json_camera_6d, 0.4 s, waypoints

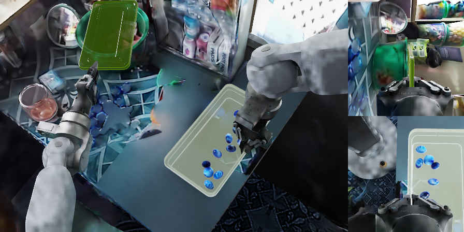R 183 96 883, -4 62 78, -79 -50 36, 5. L -225 -146 973, 16 -85 50, -6 -51 -86, 11. Camera 861, -6 -51 -86
{"right": {"position": [0.183, 0.096, 0.883], "rotation": [-0.615, 0.602, -0.509, -0.787, -0.501, 0.359], "gripper": 0.005}, "left": {"position": [-0.225, -0.146, 0.973], "rotation": [-0.986, -0.101, 0.134, -0.064, -0.514, -0.856], "gripper": 0.011}}

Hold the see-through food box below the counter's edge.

{"right": {"position": [0.184, 0.099, 0.885], "rotation": [-0.613, 0.604, -0.510, -0.789, -0.498, 0.359], "gripper": 0.044}, "left": {"position": [-0.227, -0.147, 0.976], "rotation": [-0.987, -0.104, 0.120, -0.050, -0.510, -0.858], "gripper": 0.045}}
